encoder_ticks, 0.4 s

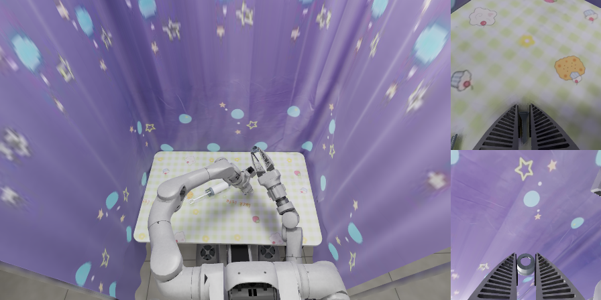R joints -104 6 1 -125 154 -17 -23, 567 -89 368, 86 39 33, -18 84 -52, 31. L joints 9 22 91 -80 -89 56 11, 559 -83 20, 23 -35 -91, -81 -59 2, 18. Camera -117 48 1255, 62 1 -78, -2 -100 -3
866,2113,2065,628,3799,1856,1788,31,2151,2293,3087,1133,1037,2682,2169,18

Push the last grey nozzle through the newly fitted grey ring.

866,2113,2065,628,3799,1856,1788,0,2123,2306,3064,1107,994,2720,2194,13
